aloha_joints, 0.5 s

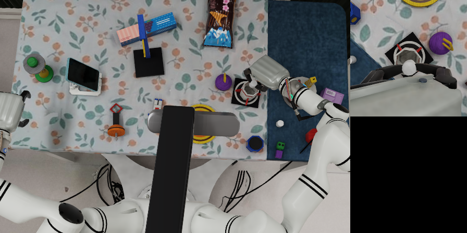R joints 61 -65 -19 -66 -104 53 45, 455 -252 116, -18 19 -97, 71 70 1, 15, tips -4 83 127, -2 122 134, -12 91 82, -30 90 78, -49 95 76. L joints -37 -45 39 -108 74 89 1, 324 443 185, 23 -29 -93, 96 -6 26, 63, tips 16 56 135, 17 137 142, 22 87 83, 39 88 76, 57 95 71. Camera 70 -19 1449, 20 1 -98, 5 -100 0
[-0.647, -0.789, 0.677, -1.879, 1.291, 1.562, 0.026, 0.60, 0.016, 0.056, 0.135, 0.017, 0.137, 0.142, 0.022, 0.087, 0.083, 0.039, 0.088, 0.076, 0.057, 0.095, 0.071, 1.057, -1.135, -0.337, -1.155, -1.823, 0.927, 0.785, 0.14, -0.004, 0.083, 0.127, -0.002, 0.122, 0.134, -0.012, 0.091, 0.082, -0.030, 0.090, 0.078, -0.049, 0.095, 0.076]

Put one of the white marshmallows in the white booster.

[-0.647, -0.789, 0.677, -1.879, 1.291, 1.562, 0.026, 0.65, 0.016, 0.056, 0.135, 0.017, 0.136, 0.142, 0.022, 0.087, 0.083, 0.039, 0.088, 0.076, 0.057, 0.095, 0.071, 1.044, -1.159, -0.338, -1.134, -1.825, 0.930, 0.779, 0.13, -0.004, 0.083, 0.127, -0.002, 0.122, 0.134, -0.012, 0.091, 0.082, -0.030, 0.090, 0.078, -0.049, 0.095, 0.076]
